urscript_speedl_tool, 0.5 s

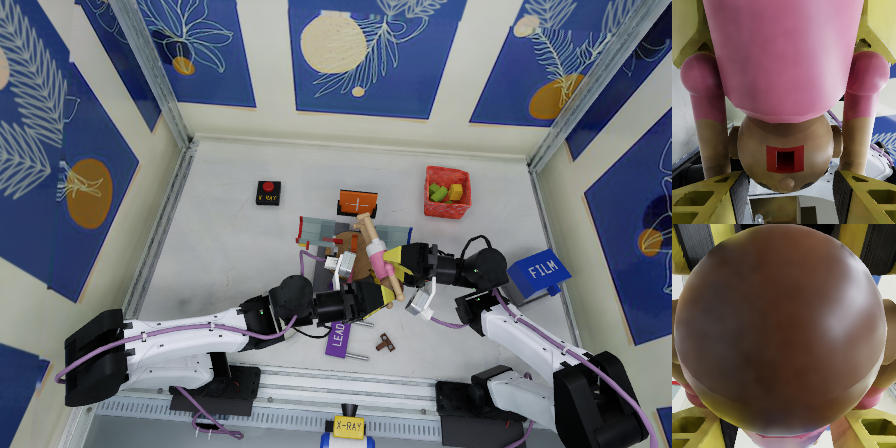R 111 665 322, -99 -10 11, 8 -99 -15, 45. L 114 674 246, 99 4 17, 7 -99 -16, 44. Camera 946, 2 85 52, 100 -2 0

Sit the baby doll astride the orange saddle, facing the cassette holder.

speedl(in_tool([0.002, 0.001, 0.000, 0.00, 0.02, 0.00]), a=5) # right
rq_move(174) # right
speedl(in_tool([0.003, -0.006, -0.030, -0.03, 0.04, 0.01]), a=5) # left
rq_move(131) # left
